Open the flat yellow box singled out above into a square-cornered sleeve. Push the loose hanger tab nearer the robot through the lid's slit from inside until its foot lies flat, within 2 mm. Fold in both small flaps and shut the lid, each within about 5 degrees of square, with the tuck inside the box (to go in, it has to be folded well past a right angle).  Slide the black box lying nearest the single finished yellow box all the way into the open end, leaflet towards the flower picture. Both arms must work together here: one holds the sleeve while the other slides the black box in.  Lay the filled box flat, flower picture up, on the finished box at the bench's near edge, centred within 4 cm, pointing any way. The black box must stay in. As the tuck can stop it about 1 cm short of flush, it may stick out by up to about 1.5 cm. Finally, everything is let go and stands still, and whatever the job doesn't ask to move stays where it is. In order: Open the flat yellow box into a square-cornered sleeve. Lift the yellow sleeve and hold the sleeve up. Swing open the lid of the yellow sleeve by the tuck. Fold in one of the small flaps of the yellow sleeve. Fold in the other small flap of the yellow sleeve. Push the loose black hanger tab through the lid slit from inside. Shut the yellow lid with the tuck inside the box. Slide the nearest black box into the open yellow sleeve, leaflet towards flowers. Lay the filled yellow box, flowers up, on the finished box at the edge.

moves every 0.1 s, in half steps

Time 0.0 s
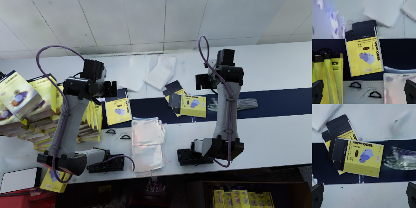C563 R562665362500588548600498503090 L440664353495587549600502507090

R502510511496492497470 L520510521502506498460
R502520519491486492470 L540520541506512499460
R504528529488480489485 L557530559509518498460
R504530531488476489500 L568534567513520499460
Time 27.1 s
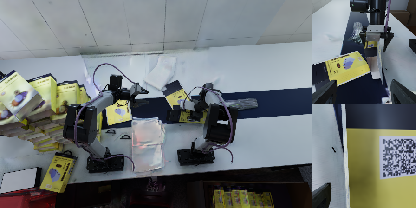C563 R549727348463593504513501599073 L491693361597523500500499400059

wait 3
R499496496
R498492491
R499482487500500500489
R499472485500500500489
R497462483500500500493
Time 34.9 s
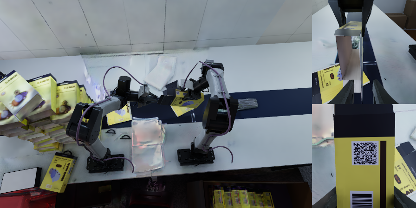C563 R538697363443582500502501600044 L503694359598520497497499400020

L523520509
L520520510
L520518510
L521520508
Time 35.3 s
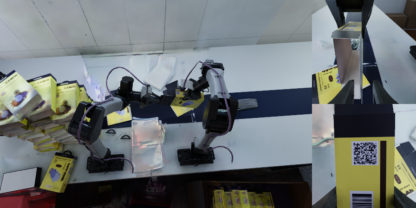C563 R538697363443582500502501600044 L506695359598520497497499400020

L514518509
L508516510
L504516511
L504516509
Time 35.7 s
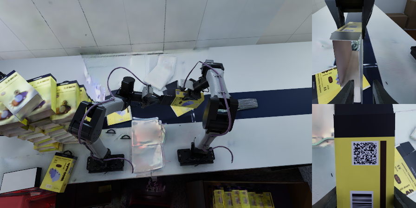C563 R538697363443582500502501600044 L507695359598520498498499400020

L504516509
L503514507
L501508504
hold
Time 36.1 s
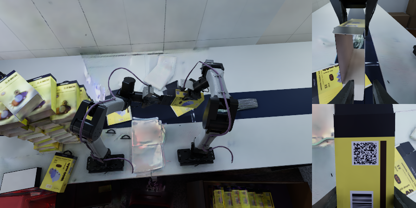C563 R538697363443582500502501600044 L507697360598521499499498400020

hold
hold
hold
L500502498498502500480
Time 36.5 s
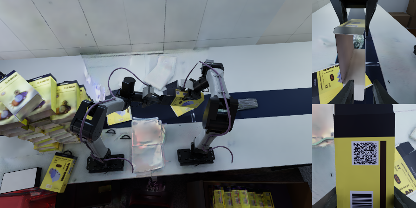C563 R538697364443582500502501600044 L507697360598521499499498400013

L500502498498502500480
L500500498498502500493
hold
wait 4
L501498488500494500500
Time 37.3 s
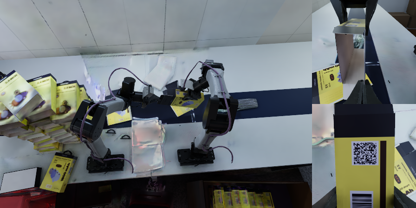C563 R538697364443582500502501600044 L507697360598521499499498400000

L501498476502486498500
L505500468502476498500
L504496472506466501500
L505494487508460502500
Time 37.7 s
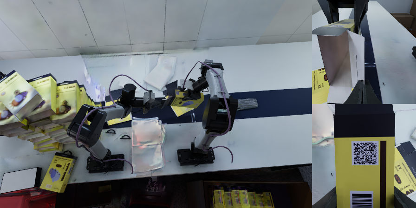C563 R537697363444583500501501600044 L509698353598520505505499400000

L506494493508456502500
L508496493508456502500
L509498494508456500500
L511498496508456500500
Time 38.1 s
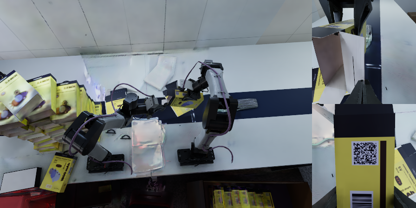C563 R537697363443582499500501600044 L512698349595521522522503402000

R504500503 L511498498508456500500
R504500503 L510498500508458500500
R504500503 L508498502506462499500
R503500505 L503498505506466499500
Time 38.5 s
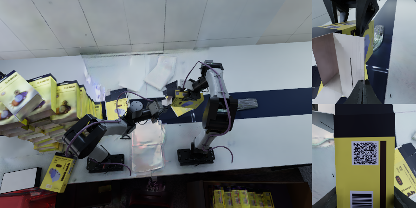C563 R537697363443582499500502600044 L515699347590520538537506407000

R503500505 L497498505504474499500
R501500504 L497498505504478499500
R499500504 L501498504504478499500
L506500501504476499500
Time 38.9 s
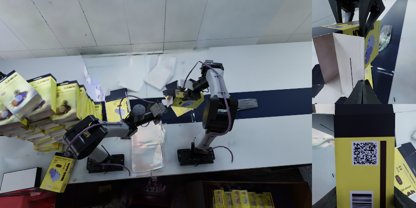C563 R537697363443582499501502600044 L517699346586520547546509411000

L506500501504478499500
L502500502502484498500
L498500502500490498500
L498500500500494498500
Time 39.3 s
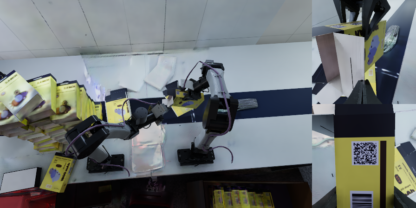C563 R538697363443582500502502600044 L517699347583519553552510415000

hold
hold
hold
hold
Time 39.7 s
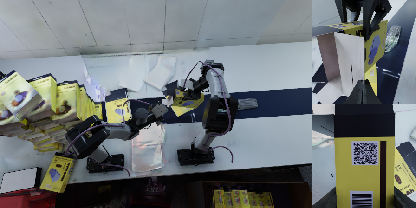C563 R538697363443582500502501600044 L517699347582519554553510416000

hold
hold
hold
hold
hold
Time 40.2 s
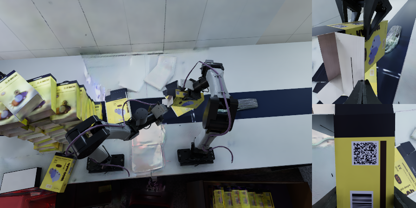C563 R538697363443582500502501600044 L517699347582519554553510416000

L500498498500500500514
L500498500500500500510
L500498500500500500507
R500498490 L499494506
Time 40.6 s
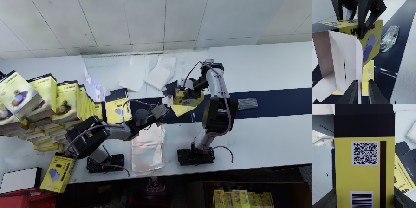C563 R538697365443582503502498600044 L518700346582519553553508415010

R499498485493500503490 L496494507
R499498485493500503490 L496494507
R499498485493498503490 L490492500
R497498487494498501490 L481488492
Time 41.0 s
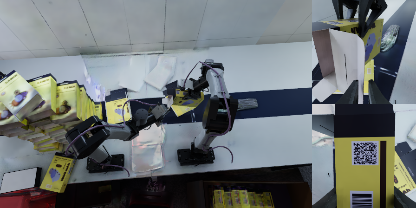C563 R538697364443582501501499600044 L517700345582520553553508415010

R498500491 L474486486
R497500495 L469486483
L478464506502506498500
L488442530500512500500
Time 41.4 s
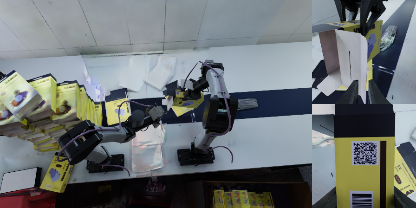C563 R538697363443582500501501600044 L513697344583520552552508415010

L498422549500518500500
L512408552500524500500
L529424545498530502500
L538444543493534505500
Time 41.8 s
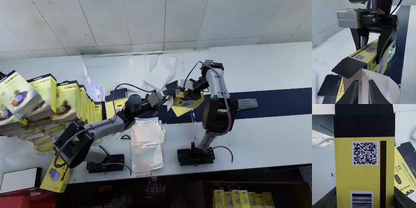C563 R538697363443582500501501600044 L515682354588516545545507411010

L542476552492532507500
L539502559491528506500
L525516544492520507500
L514510519497514504500
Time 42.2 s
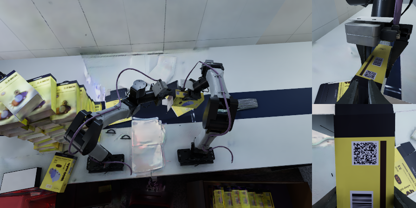C563 R538697363443582500501501600044 L520682363592521534534503406010

L505496503502510500500
L502496502504506499500
L499506506
L496514509
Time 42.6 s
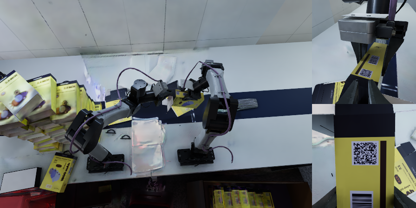C563 R538697363443582500501501600044 L521683362593521531531502405010

L494524509
L494530509
L494530507
L496526509506500499500
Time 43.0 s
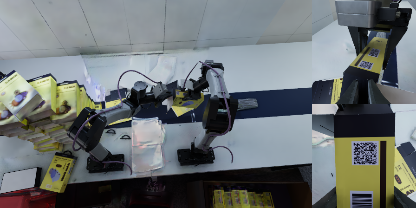C563 R538697363443582500501501600044 L521688362593522530531502405010

L496522509507500497500
L496518507507500497500
L496518507506500499500
L499516506506498499500
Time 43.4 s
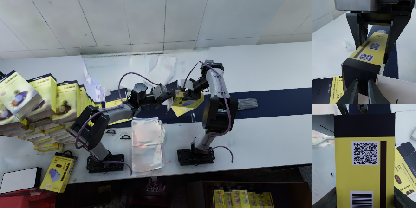C563 R538697363443582500501501600044 L521691362593522530531502405010

L498516508507498497500
L498514508506498499500
L498508508
L498500508506498499500
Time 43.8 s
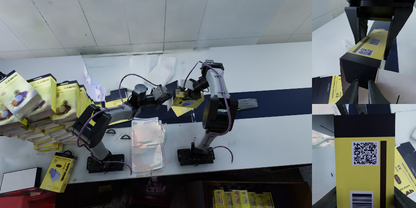C563 R538697363443582500501501600044 L521693362593522530531502405010

L498498508507498497500
L499500506506498499500
L499500506
L499502506
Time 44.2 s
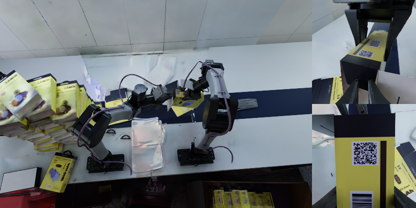C563 R538697363443582500501501600044 L521692363593521530530503405010

L499504506
L497504505
L497502504
hold
